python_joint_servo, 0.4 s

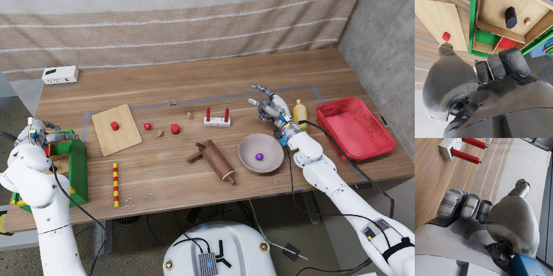R joints -49 -31 -21 -78 35 15 2, 651 -177 164, 42 91 6, -86 37 35, 95, tips -63 -111 233, -62 -224 231, -20 -142 134, 1 -143 131, 21 -149 124. L joints 51 23 -15 -108 57 34 -48, 597 460 162, 26 -29 -92, 56 82 -10, 69, tips -74 126 220, -74 209 220, -32 149 122, -11 150 120, 9 156 113. Camera 68 86 850, 53 -10 -84, -18 -98 0
right.servo_j([-0.855, -0.537, -0.361, -1.357, 0.619, 0.261, 0.028])
right.gripper.move(0.095)
right.move_thumb(-0.063, -0.111, 0.233)
right.move_index(-0.062, -0.224, 0.231)
right.move_middle(-0.020, -0.142, 0.134)
right.move_ring(0.001, -0.143, 0.131)
right.move_little(0.021, -0.149, 0.124)
left.servo_j([0.893, 0.408, -0.257, -1.879, 0.994, 0.597, -0.846])
left.gripper.move(0.069)
left.move_thumb(-0.074, 0.126, 0.220)
left.move_index(-0.074, 0.209, 0.220)
left.move_middle(-0.032, 0.149, 0.122)
left.move_ring(-0.011, 0.150, 0.120)
left.move_little(0.009, 0.156, 0.113)

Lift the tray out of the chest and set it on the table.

left.servo_j([1.044, 0.429, -0.439, -1.914, 0.860, 0.408, -0.783])
left.gripper.move(0.072)
left.move_thumb(-0.073, 0.127, 0.220)
left.move_little(0.009, 0.157, 0.113)
